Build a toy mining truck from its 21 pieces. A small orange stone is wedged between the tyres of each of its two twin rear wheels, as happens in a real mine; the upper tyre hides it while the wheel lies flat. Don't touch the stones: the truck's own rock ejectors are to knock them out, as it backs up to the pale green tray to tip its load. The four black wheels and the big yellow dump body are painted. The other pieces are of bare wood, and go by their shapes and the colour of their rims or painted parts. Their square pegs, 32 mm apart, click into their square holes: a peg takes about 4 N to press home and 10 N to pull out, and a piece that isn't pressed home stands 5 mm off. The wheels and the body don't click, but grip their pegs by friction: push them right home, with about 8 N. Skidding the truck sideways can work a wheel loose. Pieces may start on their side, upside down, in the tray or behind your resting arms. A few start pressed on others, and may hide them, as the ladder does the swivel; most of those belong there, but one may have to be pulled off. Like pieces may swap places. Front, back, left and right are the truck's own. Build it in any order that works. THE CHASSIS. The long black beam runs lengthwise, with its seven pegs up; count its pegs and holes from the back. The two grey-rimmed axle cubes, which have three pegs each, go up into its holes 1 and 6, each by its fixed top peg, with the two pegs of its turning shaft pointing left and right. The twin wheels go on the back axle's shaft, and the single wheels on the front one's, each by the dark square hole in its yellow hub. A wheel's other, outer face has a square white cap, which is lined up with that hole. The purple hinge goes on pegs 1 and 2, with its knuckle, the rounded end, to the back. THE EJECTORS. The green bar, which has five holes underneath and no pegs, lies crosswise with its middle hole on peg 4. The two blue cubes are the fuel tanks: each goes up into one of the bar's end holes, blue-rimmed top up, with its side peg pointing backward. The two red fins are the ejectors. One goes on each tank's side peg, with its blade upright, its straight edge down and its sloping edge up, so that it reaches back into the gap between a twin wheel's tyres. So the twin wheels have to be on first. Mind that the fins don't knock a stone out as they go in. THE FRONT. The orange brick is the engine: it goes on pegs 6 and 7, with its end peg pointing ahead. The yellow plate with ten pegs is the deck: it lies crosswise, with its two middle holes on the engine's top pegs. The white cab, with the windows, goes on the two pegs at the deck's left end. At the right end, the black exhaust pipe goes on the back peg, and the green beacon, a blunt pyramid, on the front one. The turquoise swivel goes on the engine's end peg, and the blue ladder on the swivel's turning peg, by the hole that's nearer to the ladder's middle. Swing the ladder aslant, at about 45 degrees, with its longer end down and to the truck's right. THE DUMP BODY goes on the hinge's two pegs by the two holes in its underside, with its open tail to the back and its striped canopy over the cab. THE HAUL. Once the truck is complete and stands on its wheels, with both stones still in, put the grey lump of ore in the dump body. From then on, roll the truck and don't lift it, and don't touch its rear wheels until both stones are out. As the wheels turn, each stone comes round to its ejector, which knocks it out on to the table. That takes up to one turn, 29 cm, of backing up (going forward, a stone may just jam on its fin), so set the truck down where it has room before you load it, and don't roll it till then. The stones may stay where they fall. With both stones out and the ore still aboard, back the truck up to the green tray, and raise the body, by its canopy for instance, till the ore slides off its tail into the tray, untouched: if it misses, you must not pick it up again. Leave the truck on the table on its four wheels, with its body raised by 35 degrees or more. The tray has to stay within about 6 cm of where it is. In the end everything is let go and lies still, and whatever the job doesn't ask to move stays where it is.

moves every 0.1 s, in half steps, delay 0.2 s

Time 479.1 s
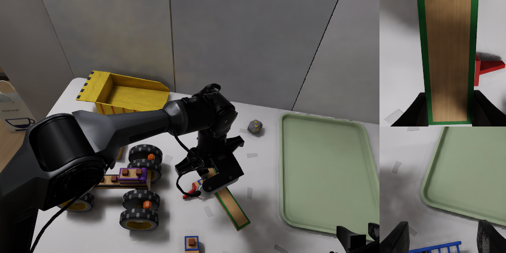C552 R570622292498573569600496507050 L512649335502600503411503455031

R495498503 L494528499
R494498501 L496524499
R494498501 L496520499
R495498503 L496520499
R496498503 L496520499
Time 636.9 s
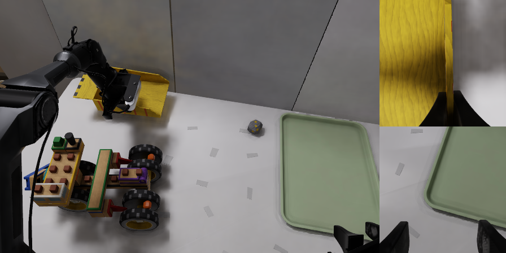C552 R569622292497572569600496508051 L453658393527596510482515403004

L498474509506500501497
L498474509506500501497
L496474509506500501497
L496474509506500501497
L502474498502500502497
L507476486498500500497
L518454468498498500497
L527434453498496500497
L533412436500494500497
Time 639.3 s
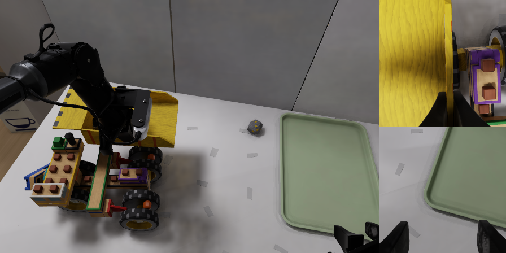C552 R569622292497572569600496508051 L466627341524597503494504400004

L486484444502494502497
L486488452502494502497
L487490456502496502497
L490490471
L491494477
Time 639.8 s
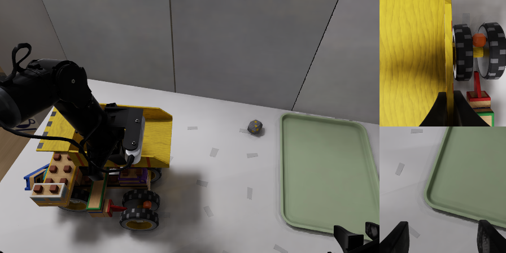C552 R569622292497572569600496508051 L464625328523597501497502400004

L492498483504498501497
L493502485
L494500489504496501497
L495498495506496501497
L497498496508498500497
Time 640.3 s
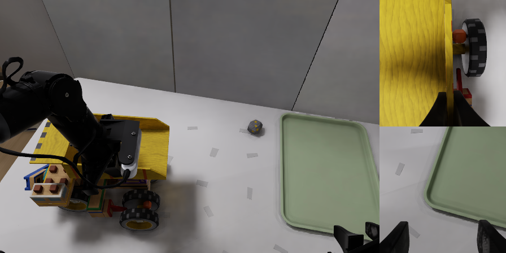C552 R569622292497572569600496508051 L463626321522598500498500400004

L498502498508498500497
L498502500508498498497
L497498505506498499497
L499492506506498499497
L500490508506500499497
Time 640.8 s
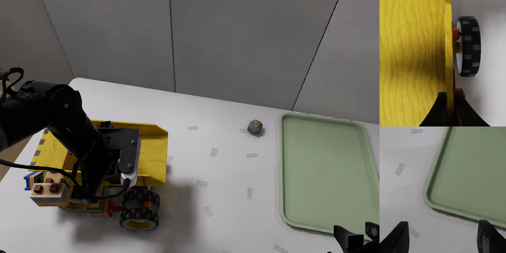C552 R569622292497572569600496508051 L462628318521598500499500400004

L500490508506500499497
L500490508506500499497
L500490508506498499497
L500490508506498499497
L500490508506500499497
L500490508506500499497
L500490508506500499497
L500490508506498499497
L500490508506498499497
L500492508
L500492508
L499492506
L499492506
L499494506
L500494508
L500494508
L499494506
L499494506
L499494506
L500504498
L500512490
L499516486
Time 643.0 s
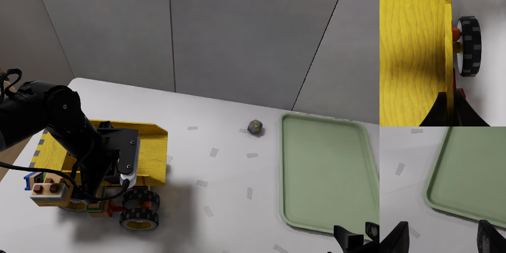C552 R569622292497572569600496508051 L462628318522598501499501400004

L499518486
L501514487
L502512491
L501512494
L499514496504500499497
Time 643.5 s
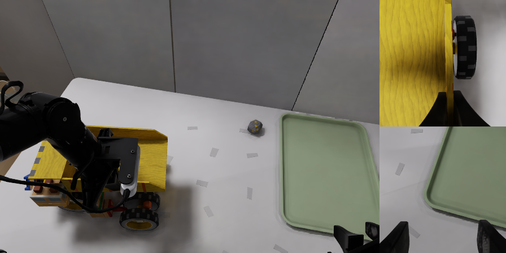C552 R569622292497572569600496508051 L462631316522598502499502400004

L499512496
L500510498
L500510500
L500508500
L500504500
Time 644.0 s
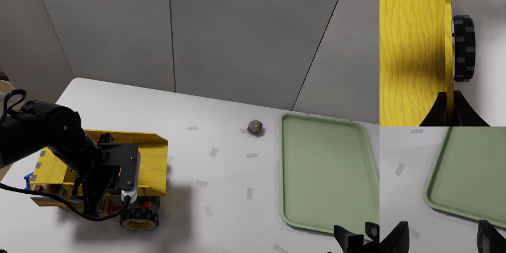C552 R569622292497572569600496508051 L462633315522597503499503400004

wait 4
L502502500
L502504500
L502506500
L500508500
L500510500
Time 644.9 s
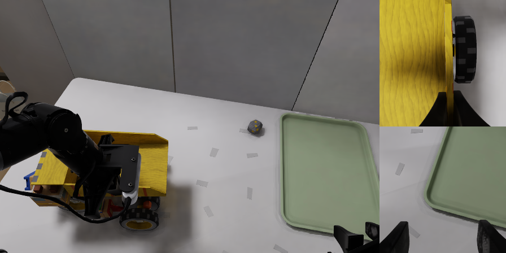C552 R569622292497572569600496508051 L462634315522597504499504400004

L500510500
L500512500
L498510500
L498510502
L498508502
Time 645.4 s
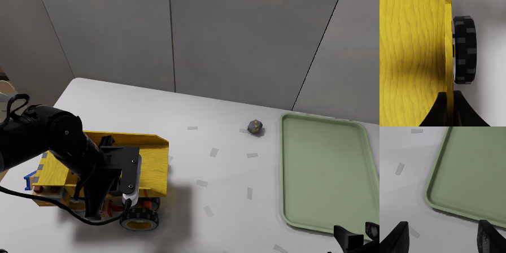C552 R569622292497572569600496508051 L463635315523597504499505400004

L498508500
L498508500
L498508500
L498508500
L498508500
L498508500
L498508500
L498508500
L498506500
L496506501
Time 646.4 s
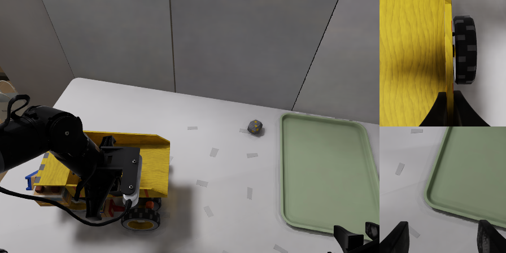C552 R569622292497572569600496508051 L463635315523597505498505400004

L496506501
L496506501
L496508499497500505497
L495512497
L493514495
L493516495495500503497
L492518493495500505497
L490520492495500505497
L490522492495500505497
L490524490493500506497
L489524488493500506497
L489526488493500506497
L487528486493500506497
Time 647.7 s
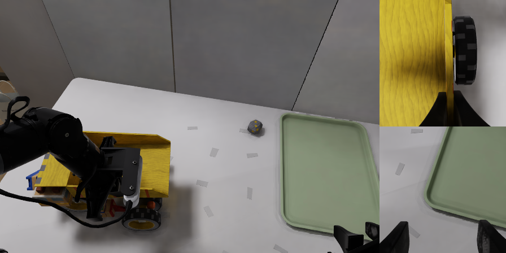C552 R569622292497572569600496508051 L464635315524597505499506400004

L489520486491502506497
L486524482491502506497
L486526482489500506497
L486524482491500506497
L486522482491500506497
L486520482491500506497
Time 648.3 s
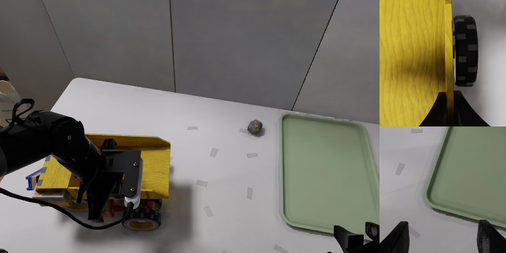C552 R569622292497572569600496508051 L463637315524597505499505400004

L486520482491500506497
L488520482491502506497
L486522482491502506497
L486520482491502506497
L488520482491500506497
L488520484491500506497
L486520482491500506497
L486520482491502506497
L486520482491502506497
L486520482489502506497
L486520482489500506497
L486520482491500506497
L486520482491500506497
L486520482491500506497
L494510491495500503497
L500498498500500500497
L498498498500500500521
L497502496498500502521
L497504496496500503514
L499500496
L499500494
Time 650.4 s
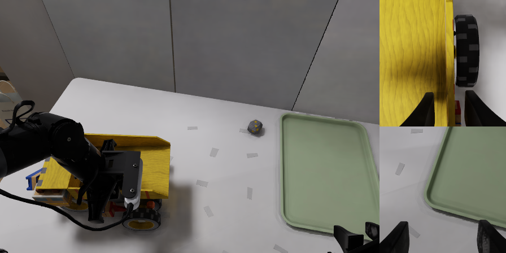C552 R569622292497572569600496508051 L463638315524597506499506400023

L499498494
L499498496
L499498496
L499496496
L499496494
L499496494
L497496496
L497496496
L499496494
L499496494
L499496494
L499496496
L499496496
L499496494
L499496494
L499484496
L500472498500500500500
L498448498
L494426499502498502500
L485414507515496501500
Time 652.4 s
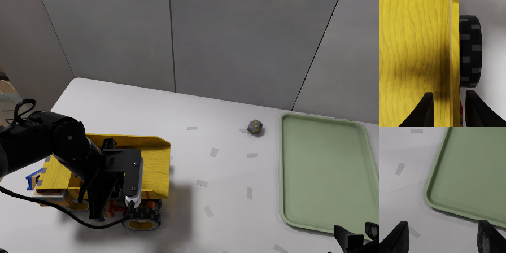C552 R569622292497572569600496508051 L463637316524597506500506400023

L477414515526492499500
L489428535532492497500
L507442554532492497500
L523480561519496504500
L531512559506498507500
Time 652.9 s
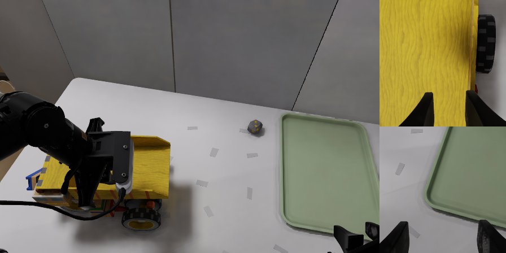C552 R569622292497572569600496508051 L461623320523595520504519402023

L525524542496500509500
L522530528493500508477
L519528521495500505477
L516528517497500505490
L511516512
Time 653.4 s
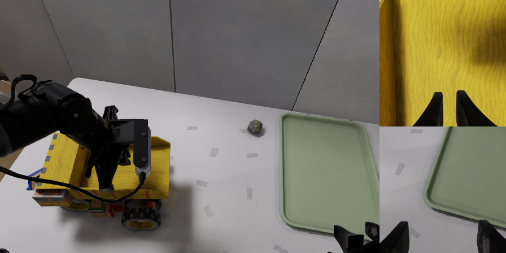C552 R569622292497572569600496508051 L466627329519596523505522403005

L508514507
L505514503
L504516499498502502500
L502516498
L501512496
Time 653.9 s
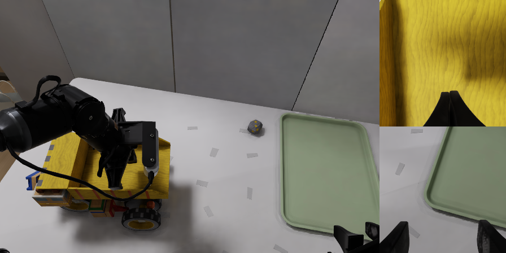C552 R569622292497572569600496508051 L468631332518596523505522403000

L501512496
L501514496
L501514496
L499508496
L499502496
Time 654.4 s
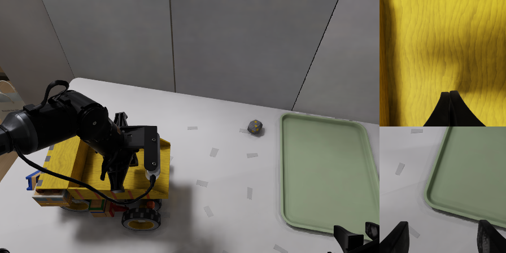C552 R569622292497572569600496508051 L468635332517596522504522403000

L501498496
L501498496
L499498496
L499498496
L501498496
L499498496
L499498496
L499498496
L499498496
L499498496
L499498496
L499500494
L499504494496500503500
L499506496
L497508496
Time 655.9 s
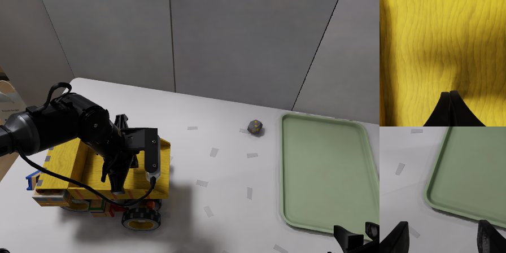C552 R569622292497572569600496508051 L468636332517596522504522402000

L497510496
L497510496
L498512498
L498510498498500500500
L498510500
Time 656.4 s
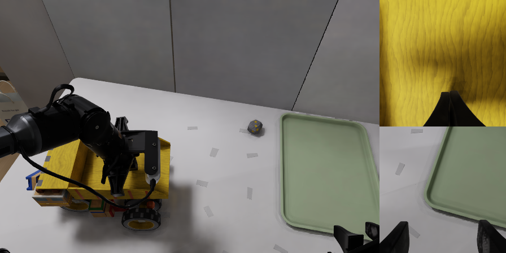C552 R569622292497572569600496508051 L467638331516597520504520402000

L498510500
L500512498
L500512498
L500510500498498500500
L498512498
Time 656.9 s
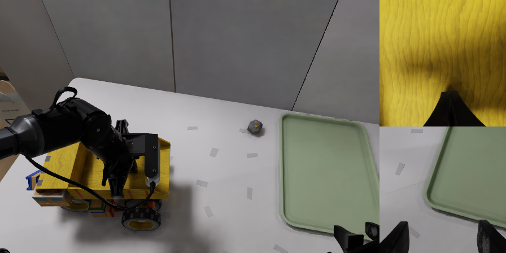C552 R569622292497572569600496508051 L467640331515597520503519402000

L498514498
L495518497
L495520497
L495522495
L495522495
L493522495
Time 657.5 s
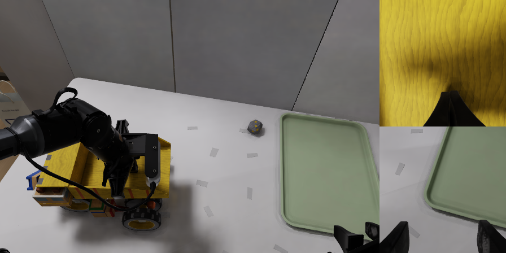C552 R569622292497572569600496508051 L467640331516597520503520402000

L491522494495498505500
L489522494495498505500
L489522494495498505500
L489522494495500505500
L493508497496500503500
L496494499
L496482503500500502500
L501470506
L502472508
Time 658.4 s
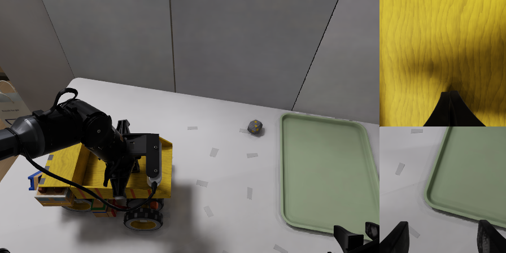C552 R569622292497572569600496508051 L468640331517597520504520402000

L501478506
L501486504
L500488502
L498490502
L498490502
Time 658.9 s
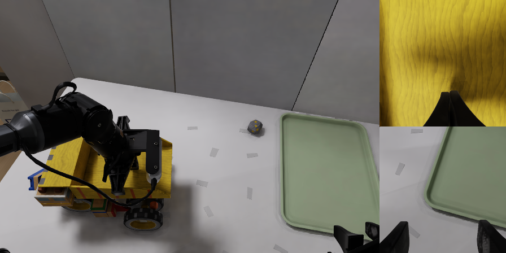C552 R569622292497572569600496508051 L468637331515597520502519402000

L500490502
L500490502
L498490502
L498490502
L500490502
L500490502
L498490502
L500490502
L500490502
L498490502
L498490502
R496490511500500502527 L498478500
R494480522502500502527 L498468498500500500500
R490458541504500501514 L493444497504492497500
R487440556509500502500 L489428496505484493500
R484444571504498501500 L484434493508476488500
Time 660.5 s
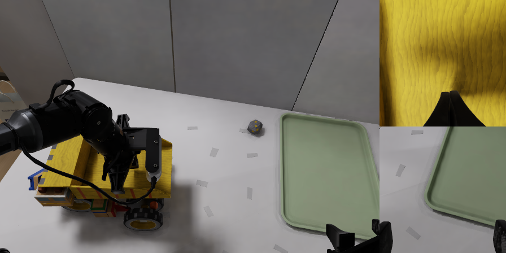C552 R569621294497572569600497508077 L468635331515597520503520402000

R484456581500498498500 L481448490509470484500
R485470577 L482462492509470484500
R484488579493498497500 L480472490509470484500
R483502583489496496500 L478474492508468482500
R481510584487496497500 L480474494508470482500
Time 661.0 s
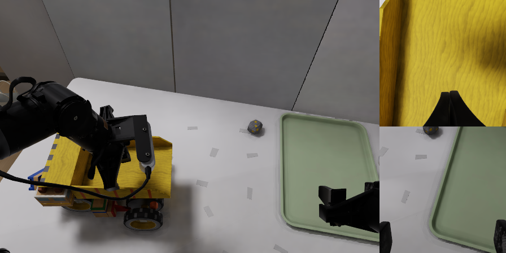C552 R566612307496572569600498508077 L465625328518595526518523404000

R480518582487496497500 L480474494510470480500
R480528582487498497500 L482474492510468480500
R480530578489498498500 L482474492510470480500
R482534577489498498500 L482476492510470480500
R480538578489498498500 L480476492510470478500
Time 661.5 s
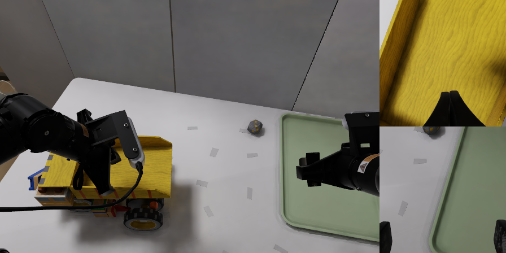C552 R563618323498580559600496509077 L461622325523591534539524411000

R481538574492498500500 L480478494510470478500
R481542574492498500500 L482478494509470476500
R479544574492498500500 L482478492509470476500
R480542572494498499500 L482478492507472476500
R482544571494498499500 L482480492507472476500
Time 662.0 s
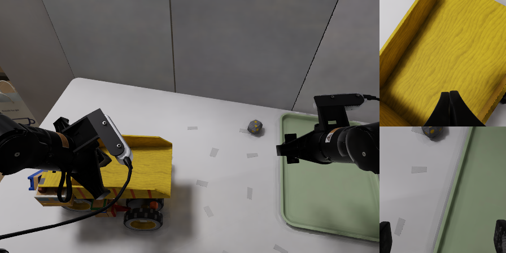C552 R560627338498585552599496510077 L457619322527586543558521421000

R480546572 L482482494507472476500
R480546570496498499500 L484482493509474476500
R482546571 L485484495508476478500
R480548572498498500500 L487484495508478478500
R481546567 L487486495506480480500
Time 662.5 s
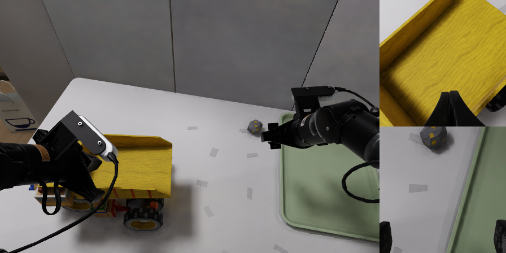C552 R557637351499588547599496510077 L454617319531581550572515432000

R482546569 L489486496506480480500
R480544572 L489488496506482480500
R484534559 L491488498506484482500
R484528552 L494488499505488487500
R486524548 L494488501506490489500
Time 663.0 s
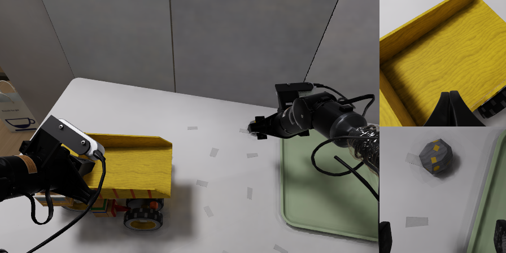C552 R554648364499589545599496511077 L451616317533576556581508442000

R487520544504498501500 L496490501506492489500
R490514529 L496490501504494491500
R490512522 L498490502505496493500
R491510524 L500490502505496495500
R491510524 L502490502503498495500
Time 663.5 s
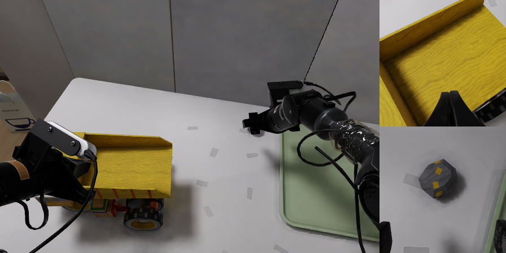C552 R553654373499589546599496511077 L450615317534573560585504447000

R492510520 L500492502503498495500
R493508516 L501492504
R493508514502498502500 L502492502
R495508515 L502490502503498495500
R495508515 L502492502503498495500
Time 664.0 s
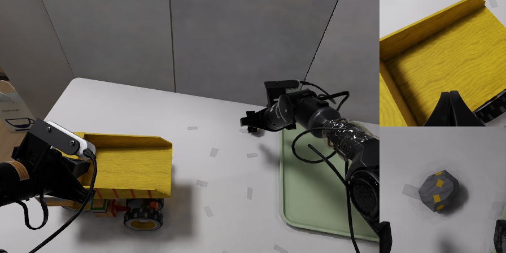C552 R552657376498588547599496511077 L450615317533573560585504448000

R495504513 L500492502503498495500
R496500509 L502490502503498495500
R497498507 L500492502
R497496507 L501492504
R497496507 L500492502
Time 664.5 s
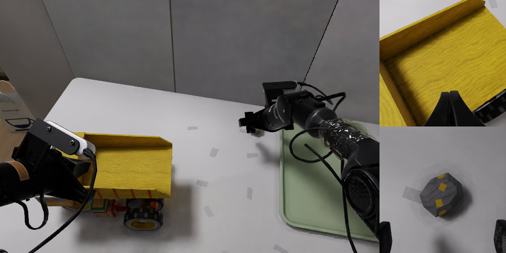C552 R551659378498589546599497512077 L450615317534573560586503448000

R497496507 L500490502
R497496507 L500492502
R497496507 L502492502
R497496507 L502492502
R497496507 L501490504
R499498504 L501490504
L500492502
L500492502
L500490502
L500492502
L501492504
L500492502
R498510509 L500490502
R497524517 L502490502
R497536523 L502492502
